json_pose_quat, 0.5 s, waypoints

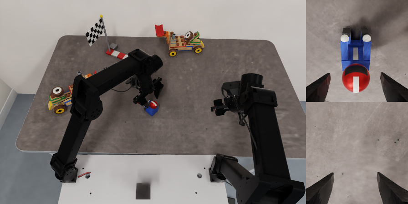R 233 -333 174, 42 5 -91, 14 -99 1, 56. L 310 -35 95, -17 -20 -96, 74 -67 1, 64. Camera -142 -32 836, 52 -1 -86, 0 -100 1
{"right": {"position": [0.233, -0.333, 0.174], "rotation": [0.011, -0.974, -0.071, -0.215], "gripper": 0.056}, "left": {"position": [0.310, -0.035, 0.095], "rotation": [0.060, 0.907, 0.400, -0.119], "gripper": 0.064}}

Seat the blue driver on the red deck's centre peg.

{"left": {"position": [0.305, -0.040, 0.054], "rotation": [0.058, 0.906, 0.402, -0.118]}}
